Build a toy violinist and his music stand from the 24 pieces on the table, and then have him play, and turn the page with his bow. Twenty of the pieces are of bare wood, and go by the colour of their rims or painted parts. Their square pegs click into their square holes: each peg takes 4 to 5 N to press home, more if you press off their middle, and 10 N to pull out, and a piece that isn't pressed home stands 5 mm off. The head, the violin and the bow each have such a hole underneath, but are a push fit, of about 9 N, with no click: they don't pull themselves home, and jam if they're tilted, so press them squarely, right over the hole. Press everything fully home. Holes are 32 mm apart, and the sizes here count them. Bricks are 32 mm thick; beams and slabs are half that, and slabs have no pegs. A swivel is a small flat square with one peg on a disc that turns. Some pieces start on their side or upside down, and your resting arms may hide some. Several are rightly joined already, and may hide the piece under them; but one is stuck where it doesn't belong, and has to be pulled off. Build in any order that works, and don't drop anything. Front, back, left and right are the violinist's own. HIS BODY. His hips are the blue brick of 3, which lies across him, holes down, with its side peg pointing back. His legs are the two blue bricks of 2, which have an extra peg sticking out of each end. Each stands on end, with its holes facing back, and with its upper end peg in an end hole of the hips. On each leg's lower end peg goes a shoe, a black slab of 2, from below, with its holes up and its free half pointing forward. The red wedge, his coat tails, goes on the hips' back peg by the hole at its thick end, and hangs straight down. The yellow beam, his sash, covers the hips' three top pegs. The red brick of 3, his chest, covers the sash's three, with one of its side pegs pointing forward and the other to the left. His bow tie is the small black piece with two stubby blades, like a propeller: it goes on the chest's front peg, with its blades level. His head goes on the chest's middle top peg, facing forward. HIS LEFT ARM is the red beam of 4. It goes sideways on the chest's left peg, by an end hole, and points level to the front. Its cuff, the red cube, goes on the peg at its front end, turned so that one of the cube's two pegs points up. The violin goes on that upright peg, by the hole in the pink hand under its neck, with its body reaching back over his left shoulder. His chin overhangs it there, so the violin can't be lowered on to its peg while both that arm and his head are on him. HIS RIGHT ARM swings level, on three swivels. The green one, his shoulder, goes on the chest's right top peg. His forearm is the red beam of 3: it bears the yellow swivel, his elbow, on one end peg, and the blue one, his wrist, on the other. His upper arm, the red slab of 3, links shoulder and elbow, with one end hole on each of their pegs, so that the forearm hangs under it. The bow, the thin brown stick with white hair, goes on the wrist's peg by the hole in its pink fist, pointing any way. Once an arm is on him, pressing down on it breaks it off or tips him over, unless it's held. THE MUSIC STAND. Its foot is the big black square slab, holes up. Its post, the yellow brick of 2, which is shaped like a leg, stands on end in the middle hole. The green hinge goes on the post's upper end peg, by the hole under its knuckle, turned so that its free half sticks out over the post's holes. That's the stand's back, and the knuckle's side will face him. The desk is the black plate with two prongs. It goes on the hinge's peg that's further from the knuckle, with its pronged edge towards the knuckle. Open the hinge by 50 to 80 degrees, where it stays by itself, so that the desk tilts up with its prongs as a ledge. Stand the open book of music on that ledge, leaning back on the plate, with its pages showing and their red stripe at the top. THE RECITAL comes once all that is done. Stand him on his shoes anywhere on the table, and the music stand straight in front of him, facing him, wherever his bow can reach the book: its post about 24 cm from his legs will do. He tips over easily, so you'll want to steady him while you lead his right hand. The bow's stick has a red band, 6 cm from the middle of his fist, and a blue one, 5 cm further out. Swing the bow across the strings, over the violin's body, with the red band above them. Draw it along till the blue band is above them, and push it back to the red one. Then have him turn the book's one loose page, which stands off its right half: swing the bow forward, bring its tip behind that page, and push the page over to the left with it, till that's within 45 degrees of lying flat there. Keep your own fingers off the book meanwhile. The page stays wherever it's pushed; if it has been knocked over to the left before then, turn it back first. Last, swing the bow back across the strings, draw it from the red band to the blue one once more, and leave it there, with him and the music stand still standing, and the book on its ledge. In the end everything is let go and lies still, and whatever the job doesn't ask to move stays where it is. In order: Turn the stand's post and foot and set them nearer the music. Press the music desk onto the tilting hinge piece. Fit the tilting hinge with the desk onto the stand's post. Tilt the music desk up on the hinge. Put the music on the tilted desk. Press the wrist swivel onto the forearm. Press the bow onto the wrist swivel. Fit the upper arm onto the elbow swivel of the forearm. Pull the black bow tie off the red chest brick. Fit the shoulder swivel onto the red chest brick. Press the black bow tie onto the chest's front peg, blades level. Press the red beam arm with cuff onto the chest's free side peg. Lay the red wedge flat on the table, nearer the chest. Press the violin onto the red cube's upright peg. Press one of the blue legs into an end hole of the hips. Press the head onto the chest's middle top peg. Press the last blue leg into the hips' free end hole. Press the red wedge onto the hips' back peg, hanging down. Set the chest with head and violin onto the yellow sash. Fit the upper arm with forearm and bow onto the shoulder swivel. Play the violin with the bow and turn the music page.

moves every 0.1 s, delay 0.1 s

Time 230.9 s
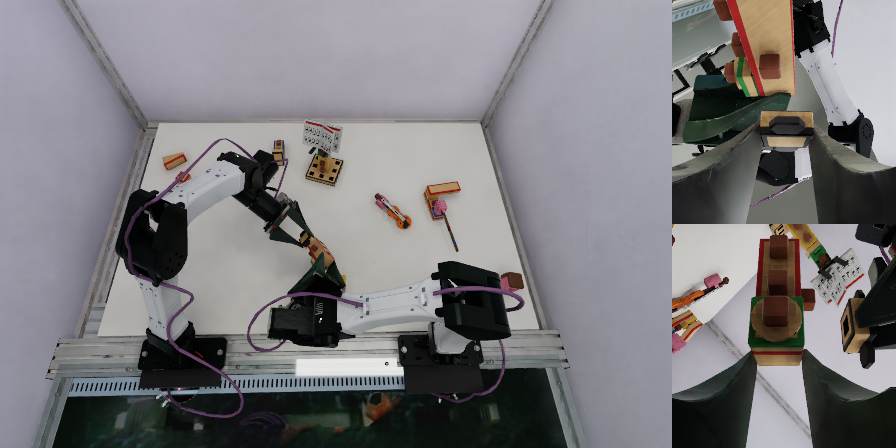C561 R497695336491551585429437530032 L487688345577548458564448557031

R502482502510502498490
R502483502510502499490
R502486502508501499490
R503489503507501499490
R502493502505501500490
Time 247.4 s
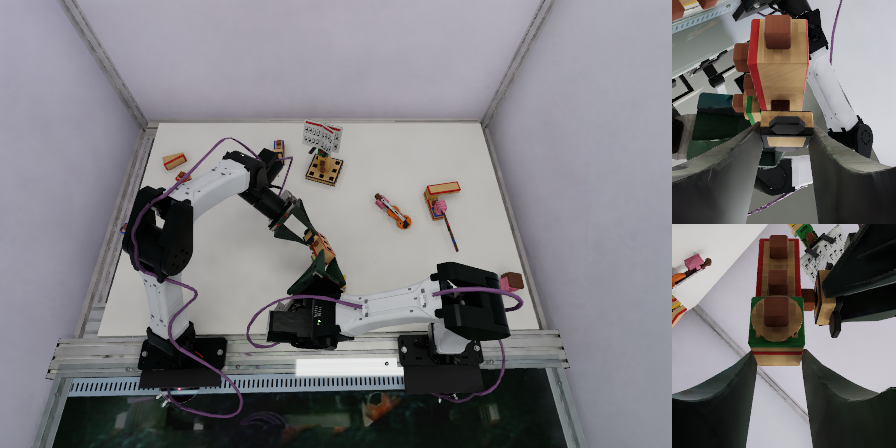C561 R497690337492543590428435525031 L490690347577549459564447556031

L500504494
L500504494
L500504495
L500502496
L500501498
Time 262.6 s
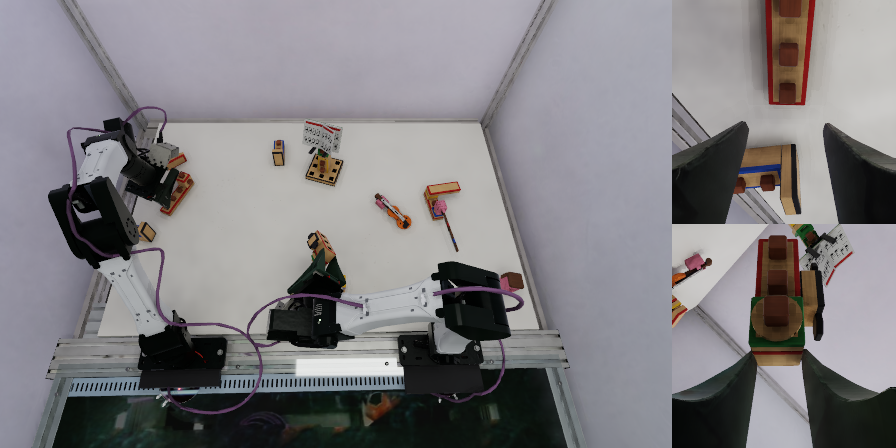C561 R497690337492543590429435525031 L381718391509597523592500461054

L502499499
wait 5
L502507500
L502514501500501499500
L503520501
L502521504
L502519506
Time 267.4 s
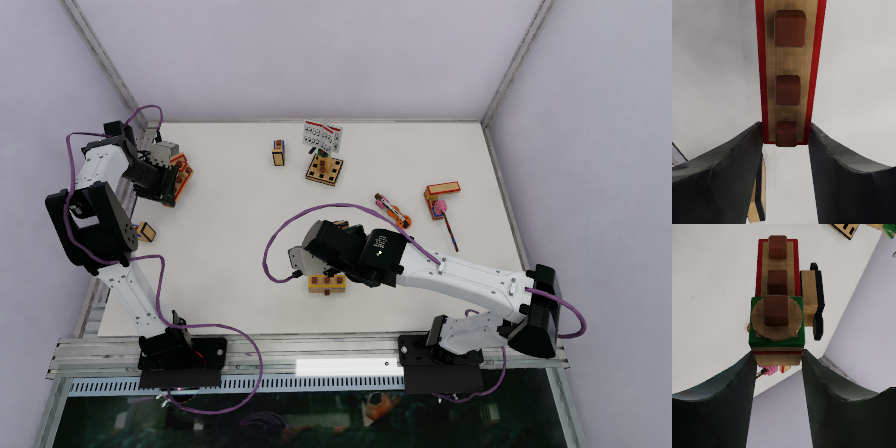C561 R511682344479578559481438576031 L389716389519593531595491469031

R490487501483508531490 L550465509520488477490
R488487502484507532490 L551466509519489476490
R486486502485506533490 L551465509519489475490
R484485502490504527490 L537466512517492481490
R483486502491503528490 L537467511516493480490
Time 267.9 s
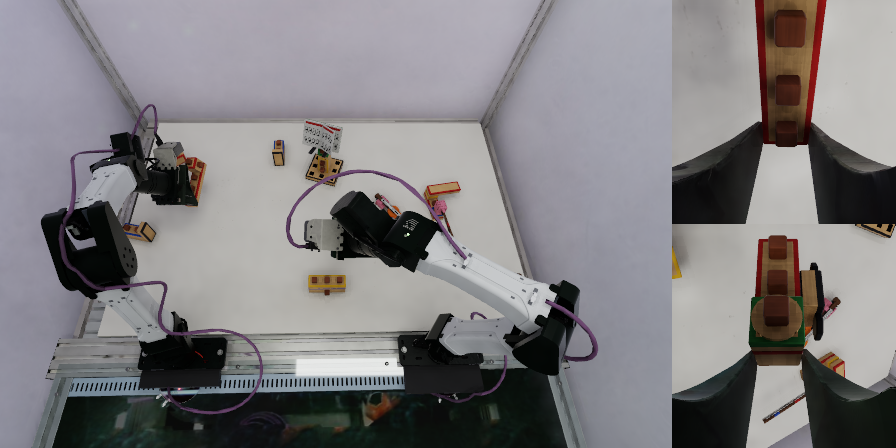C561 R515681346465581547507452588031 L407711387536581546593470480031

R484490502490503528490 L539467510516494479490
R485492503492502524490 L532471507514496483490
R486491504492503526490 L537470504513497481490
R484489503492502529490 L539466505514497478490
R483490503494500525490 L531470505512497482490
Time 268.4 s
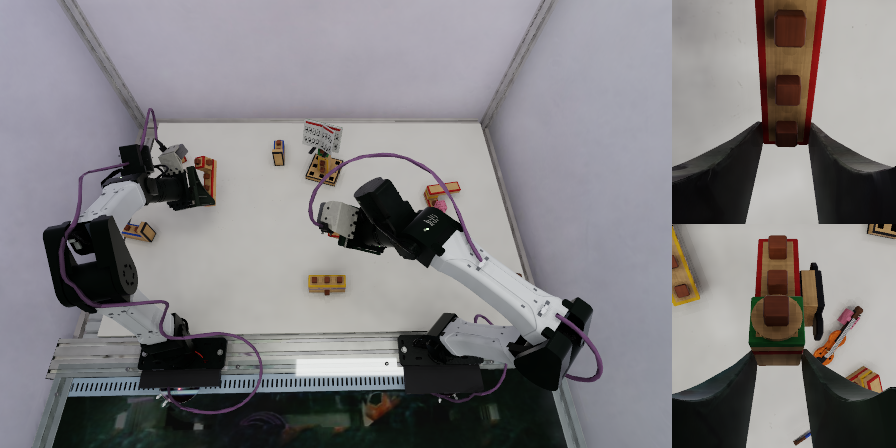C561 R515681346452577541522465591031 L419709386548568555586452485031

R486489506494501527490 L535470501511499480490
R483487505494499529490 L538467502511499478490
R484490505493499533490 L544469495509500474490
R487489507493499535490 L548469491507502471490
R484488506495496536490 L547467491506503471490
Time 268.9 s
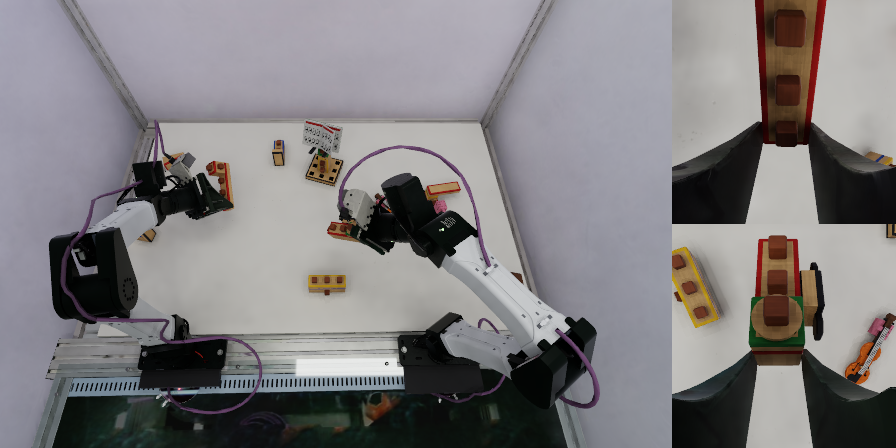C561 R518684348438569537536483592031 L433708381561554557572432488031

R482486506496493537490 L545466491505504471490
R482487506497490536490 L543466488504506472490
R483487505498488535490 L542466487503507473490
R484488504500486534490 L539468485501509474490
R484491503501484532490 L538472483499510475490
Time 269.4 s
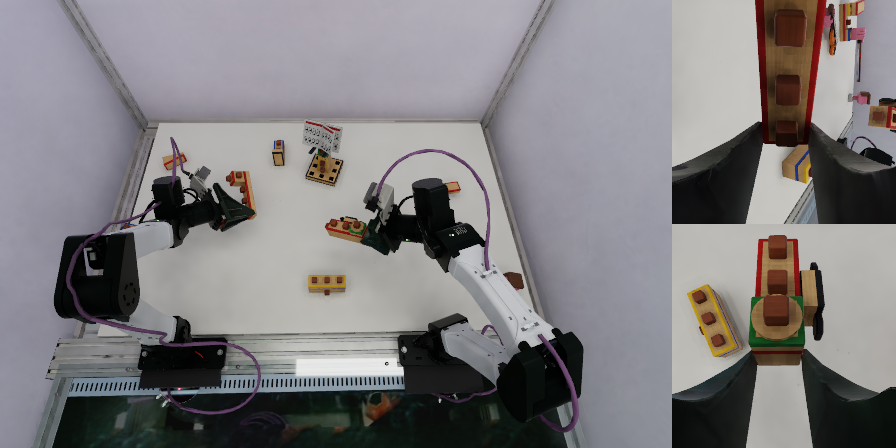C561 R519688350419549533541506591031 L449705374578535552546412491031

R484498502502483527490 L536477481495511476490
R484501502503483523490 L535480478493512477490
R480506501505483518490 L534480477492513479490
R477510500506484514490 L532479477492513480490
R481503500507487510490 L523479484497510485490
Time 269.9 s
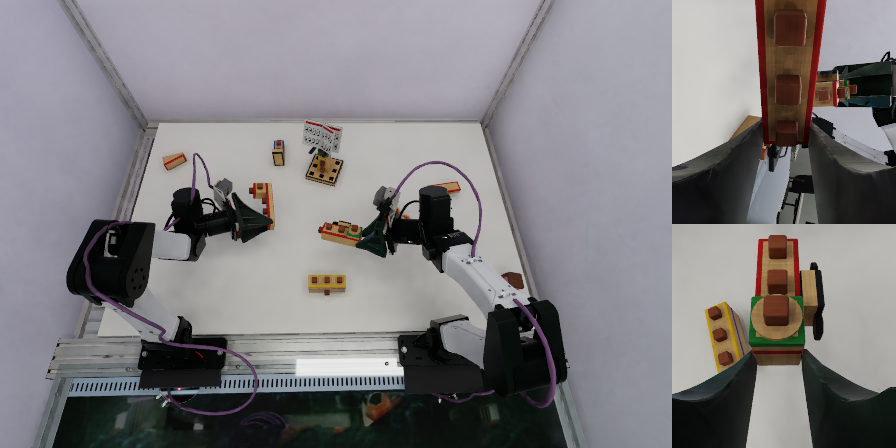C561 R516696351408531522529520594031 L463704365591520537520402502031

R477497500508487508490 L520480486497509487490
R475491501508486508490 L518481487498509489490
R473492500507486507490 L518484486497509490490
R479491500505488507490 L514487489498507492490
R486484502506491507490 L511488492500506494490
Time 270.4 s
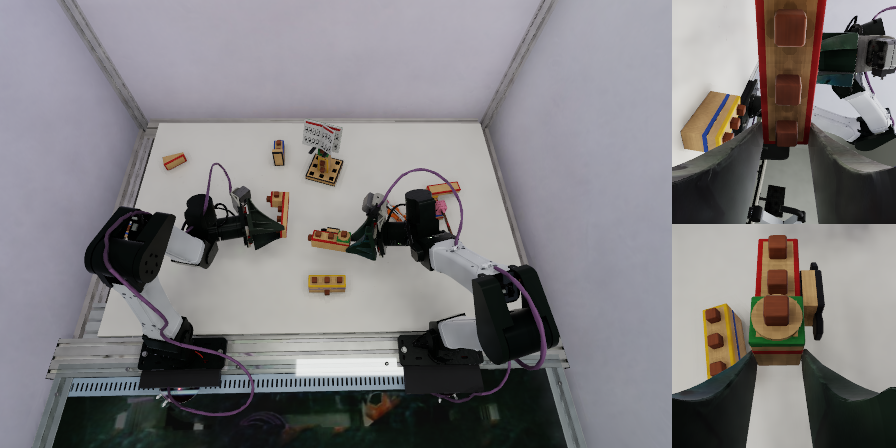C561 R510703351405529513519520596031 L471702359596511525508401513031

R490479503506493507490 L510488495503505496490
R492479503506494507490 L511489495504505497490
R492480502505494506490 L511490496504505497490
R492481502505494506490 L511490498504504497490
R493483501504494506490 L510490500504504497490
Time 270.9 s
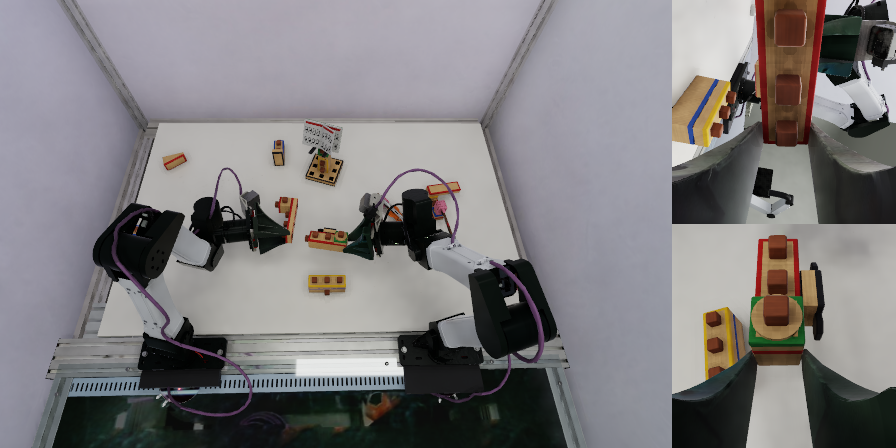C561 R508702352404527511517518597031 L474701356598509518505402518031

R495489500503495504490 L511488501505503497490
R497496498500497502490 L509487503506502497490
R499499498 L506487505507501497490
L504487507508500497490
L503487508508500497490
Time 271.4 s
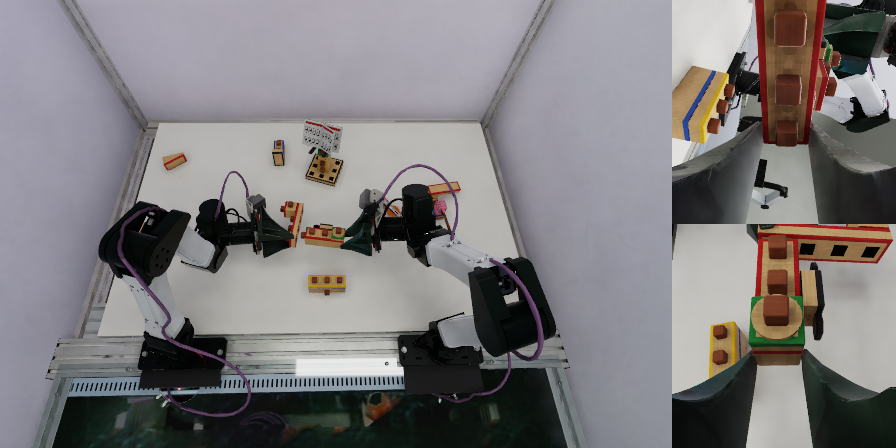C561 R506698352403522507511515598031 L477702354599508514505402521031

L503487508508500498490
L503487508508500498490
L503488507507500498490
L502491503506500498490
R501502500 L501494501504500499490
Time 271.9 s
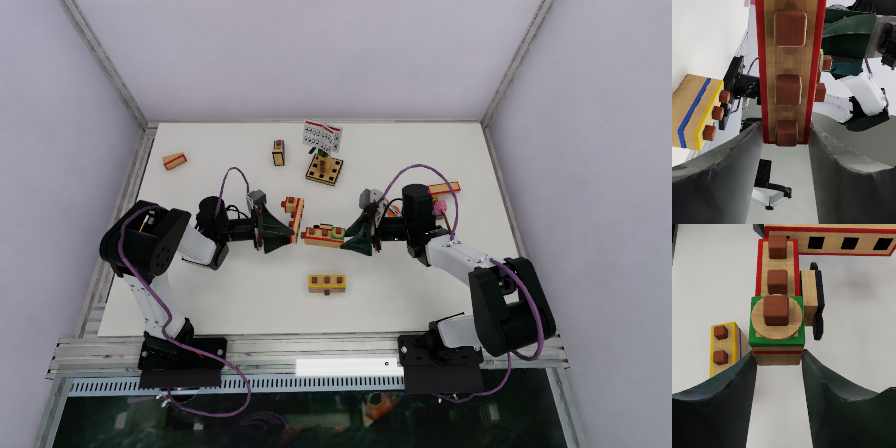C561 R506698352403522507511515598031 L477700355599506514504401516031

R501502500 L500497500
hold
hold
hold
hold
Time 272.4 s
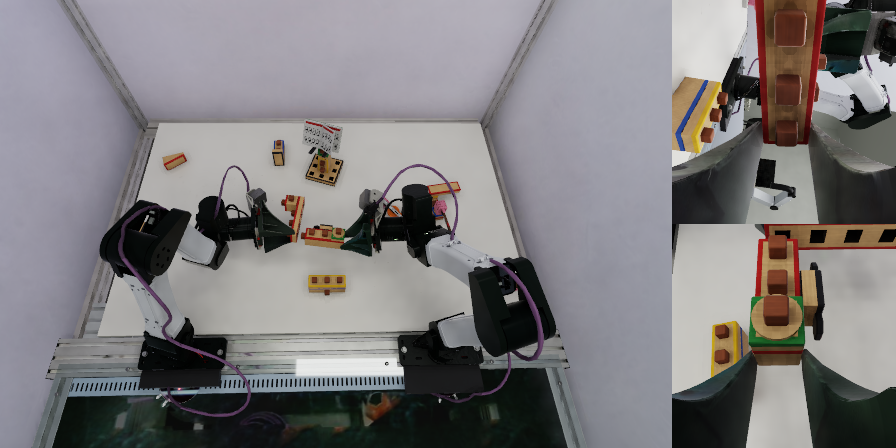C561 R506698351403522507511516598031 L478699355599505514503401514031

hold
L502499499
L503499497
L504499497
L504499498
L503500499
hold
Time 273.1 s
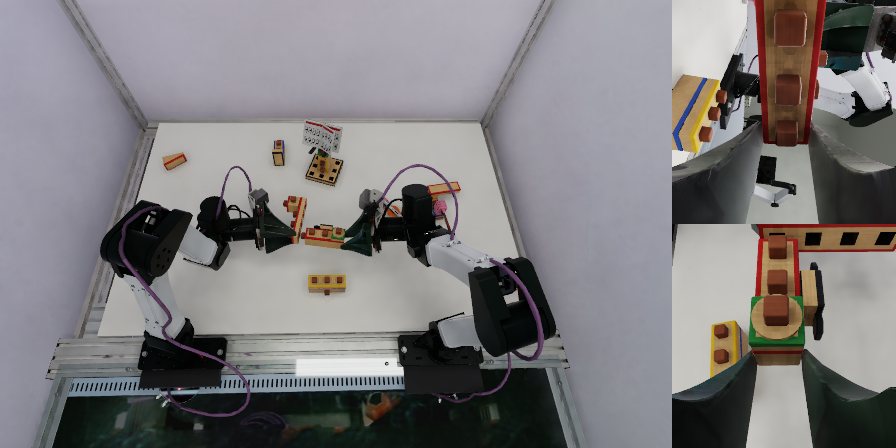C561 R507698352403522507511516598031 L479699354599505513503401514031

hold
hold
hold
hold
hold
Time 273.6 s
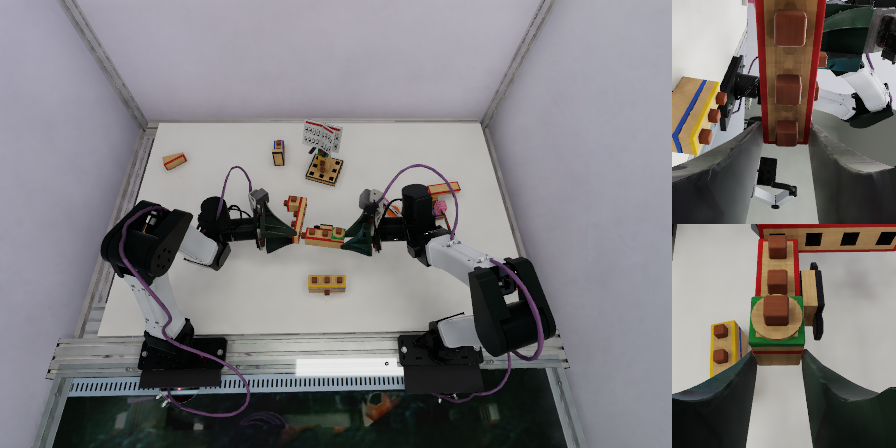C561 R507698352403522508511516598031 L479699355599505513503401513031

hold
hold
hold
L499501498
L499501498
hold
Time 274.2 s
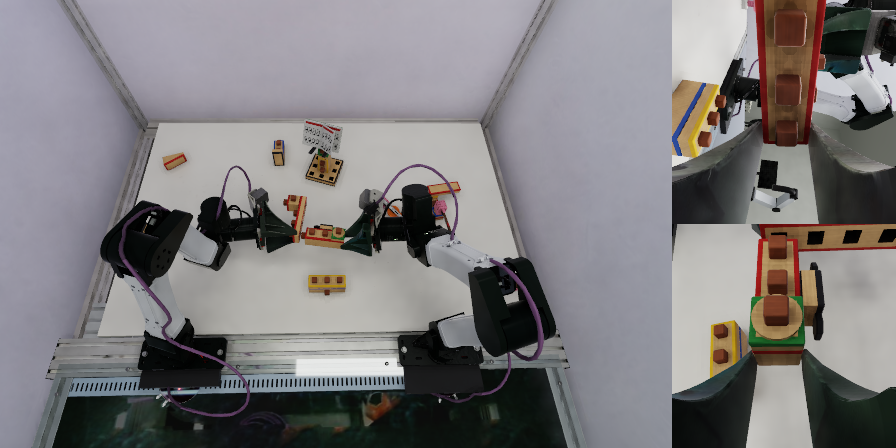C561 R507698352403522508511516598031 L479699355599505515503401513031

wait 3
L500502500
L500502500
L501503500
L501503500
L502503500
L503503500
L503503500
L503503500
L503504501
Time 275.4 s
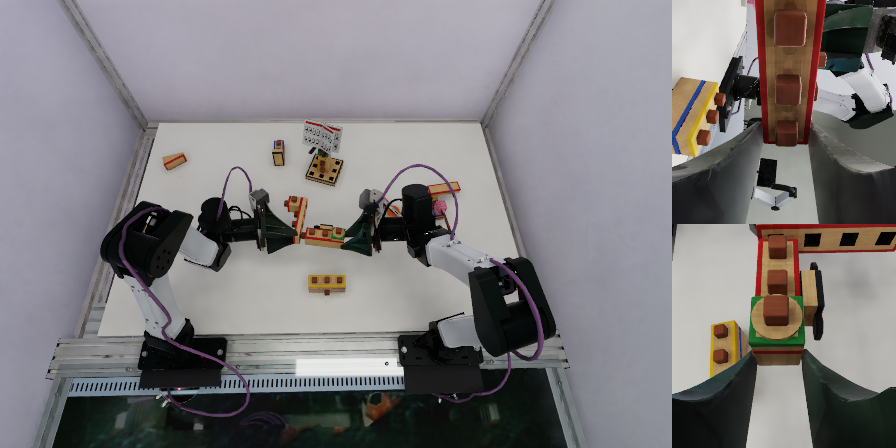C561 R507698352403522508511516598031 L479699354599505514503401513031

L504504501
L504504501
L505504501
L504504501
L504504501
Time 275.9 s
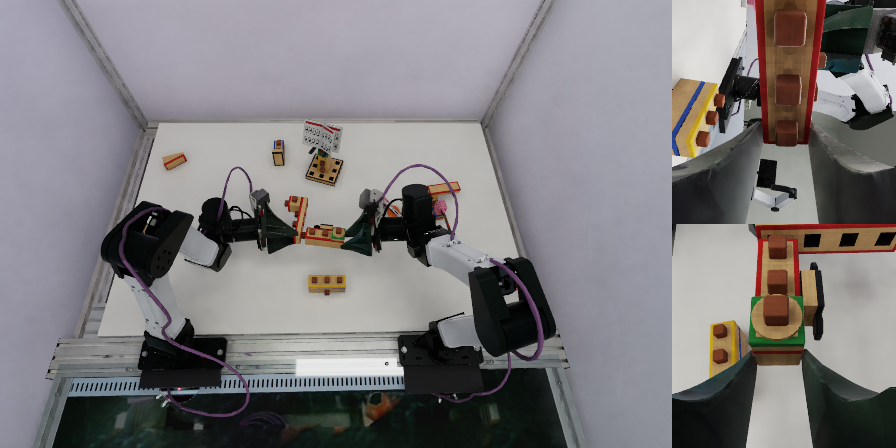C561 R507698352403522508512516598031 L480699354599505514503401513031

L504504500
L504504500
L504504500
L503504500
L503503499
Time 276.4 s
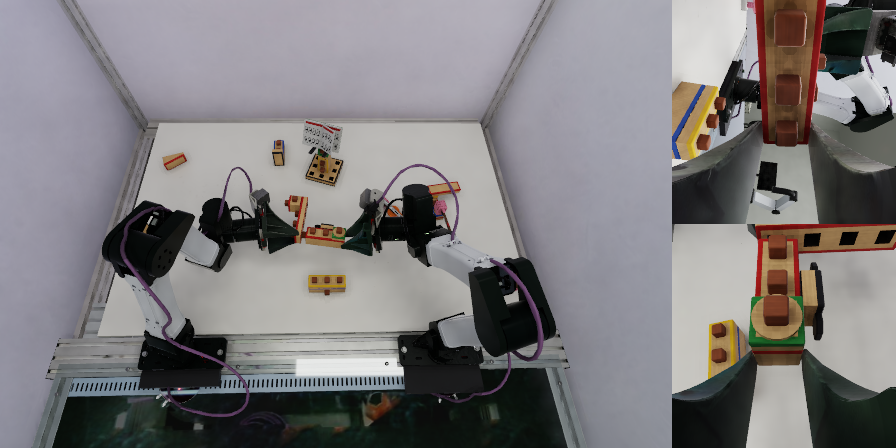C561 R507699352403523509513517598031 L480699355599505515503401513031

R498498499 L502502499
R498498499 L502501499
R498498499
R498498499
R498497499
R498497499
R498497499 L501500500
R498497499 L501501500
R498497499 L500501502
R498497499 L499502503
R498497499 L499502503
R498497499 L499501504
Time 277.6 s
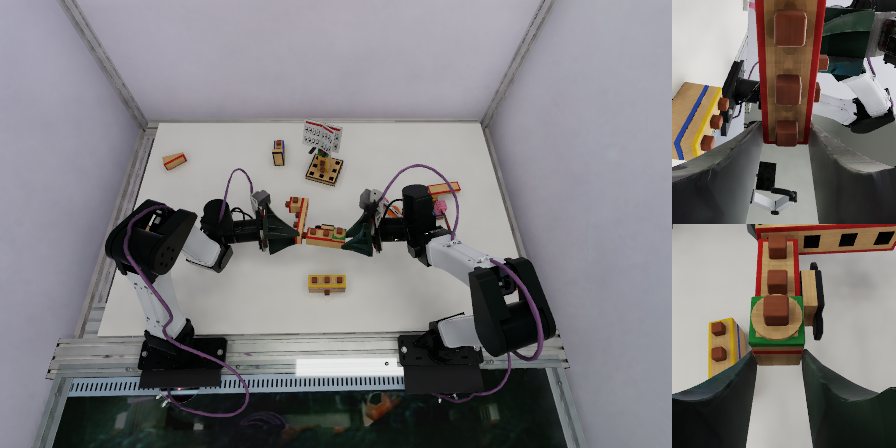C561 R507699352403524509513517598031 L480700355599505515503401514031

R498497499502498502490 L500500504
R498497499502498502490 L500501504
R498497499502498502490 L501500503
R498496499 L502500503
R498496499 L503499502
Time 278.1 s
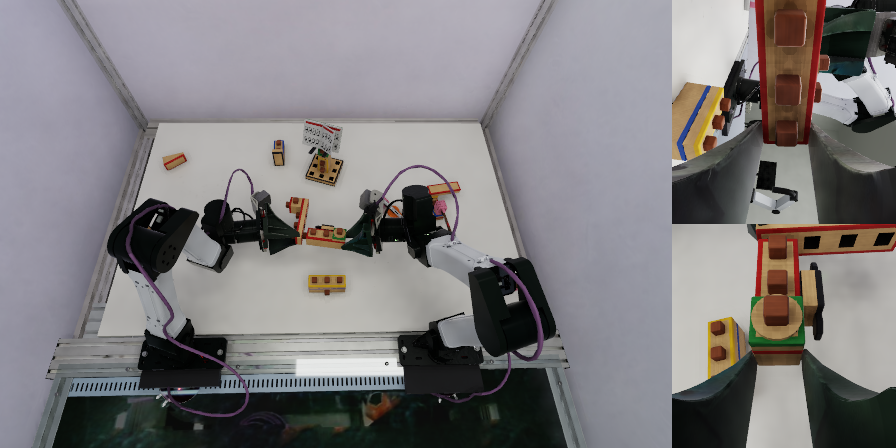C561 R507699352403524509514517598031 L480701355599505515503401514031

R498496500 L503499501
R498496499 L504498501
R498496499 L504498500
R498496499 L504498500
R498496499 L503498500
R498496499 L503498500
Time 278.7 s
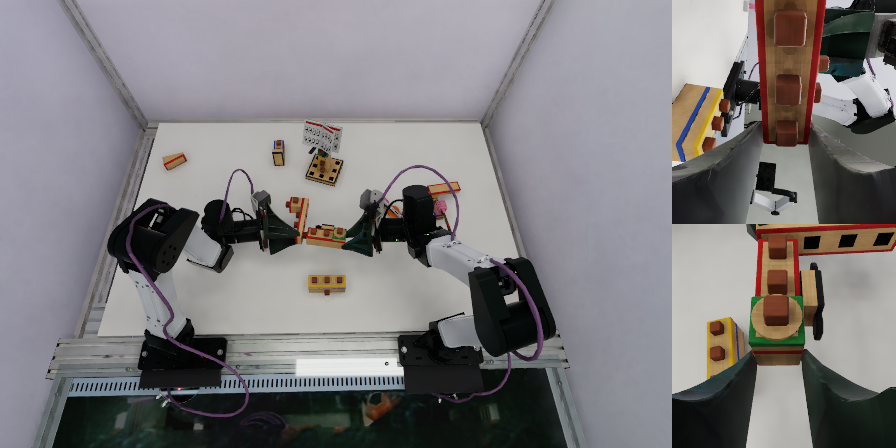C561 R507699352403524510514517598031 L481701355599505515503401514031

R498496499 L503498500
R497496499 L503498500
R497496499 L503498500
R497496499 L503498500
R498496499 L503498500
R498496499 L503498500
R497496499 L503498500
R497496499 L503498500
R498496499 L503498500
R498496499 L503498500
R497496499 L500497501
R497496499 L497497502
R498496499 L496497502
R498496499 L493497503
R497496499 L491496503
R497496499 L491496503
R498497499 L492497503
R499497499 L493497504
R500498499 L496497503
L498497502
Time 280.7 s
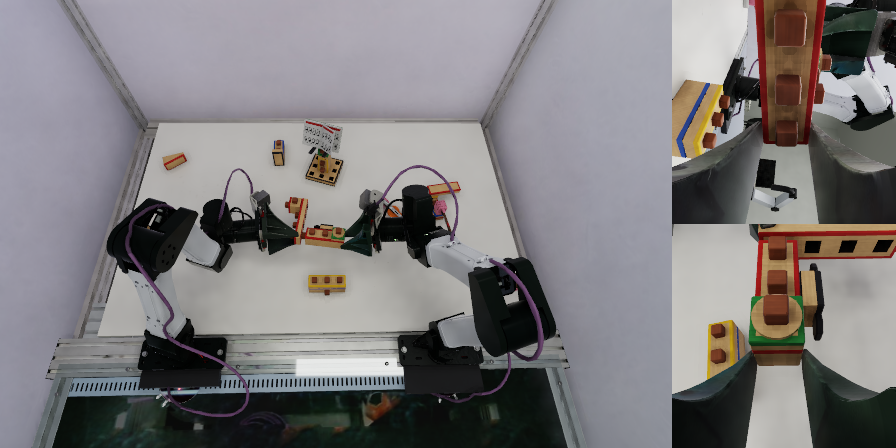C561 R507698352403522508512515598032 L480701355599505514503401514031

L499497502
L500497502
L499497503
L499497503
L499497502
L499497503
L499497503
L499497503
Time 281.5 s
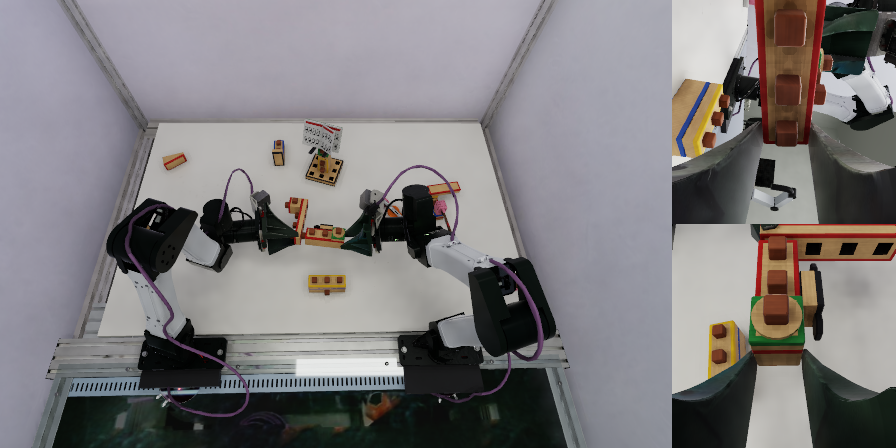C561 R507698352403522508511515598031 L480701355599505514503401515031

L499497503
L499498503
L499498502
L499498502
L499498502
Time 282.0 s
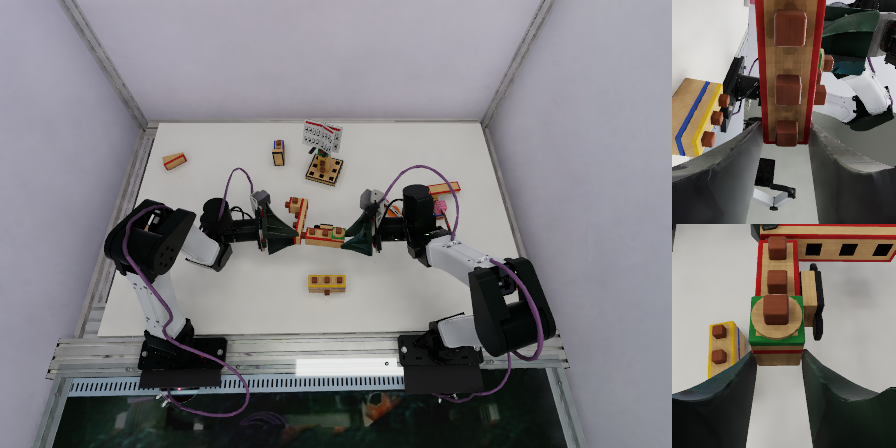C561 R507698352403521508511515598031 L480700355599506514504401515031

L499498502
L500498502
L500498502
L500498502
L499498502
L499498501
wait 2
L498498502
L497498502
L497498502
R500502501 L497498501
R500502502 L499498499
R500503502 L500498498
R501503502 L500498497
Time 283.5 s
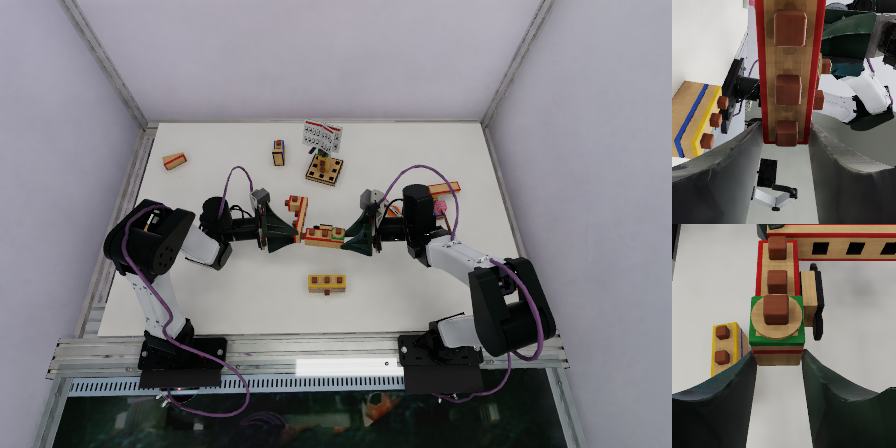C561 R506697351402521507510515598031 L480700355599505514503401513031

R501503502 L500499498
R501503502 L500500498
R501503503 L500501498
R501502503 L500502497
R501502503 L500502497
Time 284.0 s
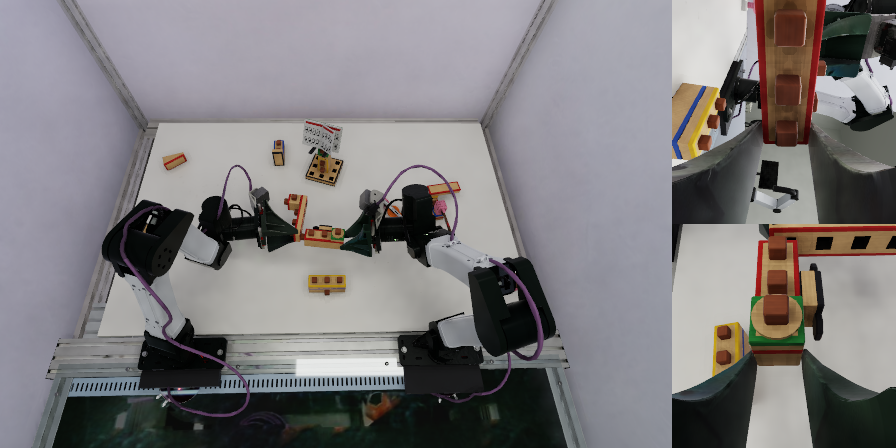C561 R506698351402521506509516598031 L480699356599505515503401512031

R502501503 L500502497
R501501503 L500502497
R501501503 L500502497
R501501502 L500502497
L500502497
L499502498
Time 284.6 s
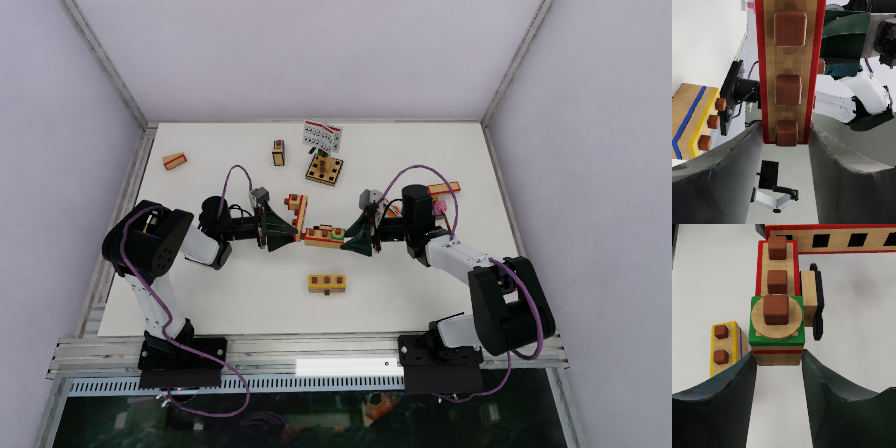C561 R506698352403522507511516598031 L480699356599505515503401512031

L499502498
L499502498
L499501498
L496502498498500499490
L492503499498500498490
L492503499
L491502500
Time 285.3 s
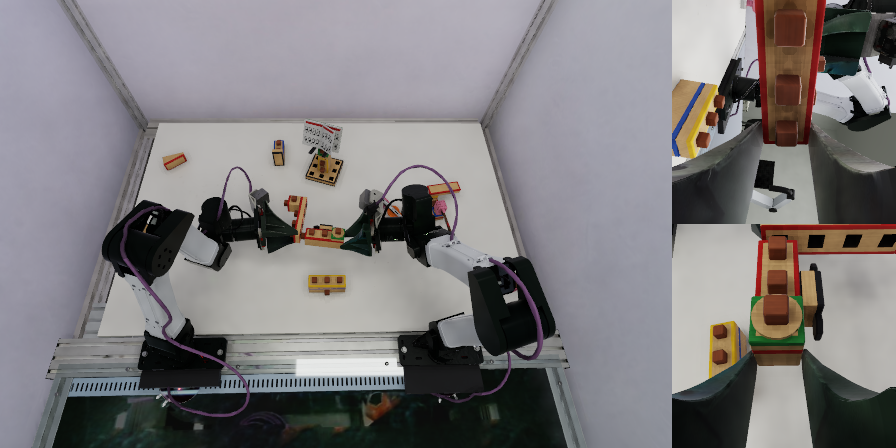C561 R506698352403522508511516598031 L479699355599504514502401514031

L490504501
L491506501
L494506501
L499506499
L502506498
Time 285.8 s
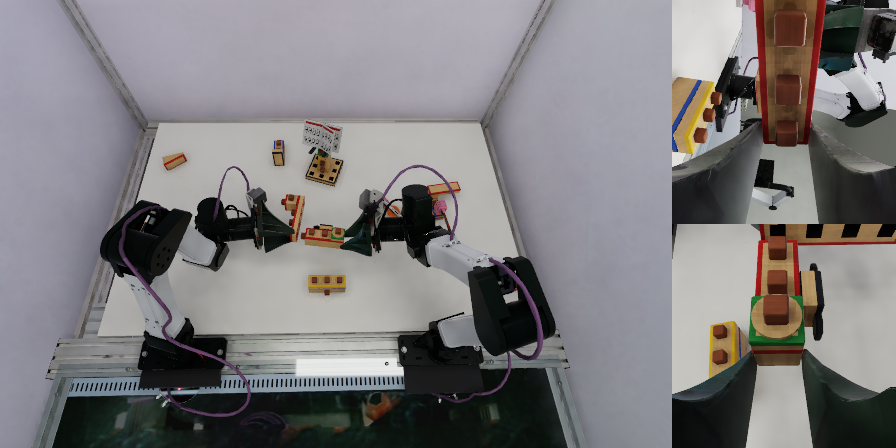C561 R506698352403522508511516598031 L478698355599503514501401514031

L503506498
L503507499
L503507500
L503507501
L501507502
